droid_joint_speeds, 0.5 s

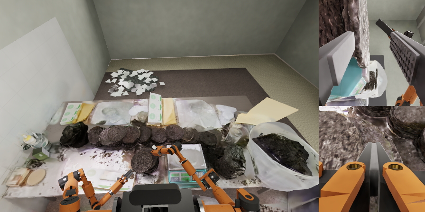R joints 136 -95 -125 -71 31 72 -12, 527 69 244, 41 50 -76, 77 -64 0, 0. L joints -126 -59 -110 -70 83 105 113, 356 238 213, 73 -68 0, 0 0 100, 41. Camera -60 -20 1447, 69 0 -73, -3 -100 -3

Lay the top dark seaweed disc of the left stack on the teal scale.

[0.01, 0.01, 0.00, 0.00, 0.02, 0.01, -0.02, 1.00, -0.11, -0.03, 0.17, 0.55, 0.29, -0.10, -0.53, 0.41]
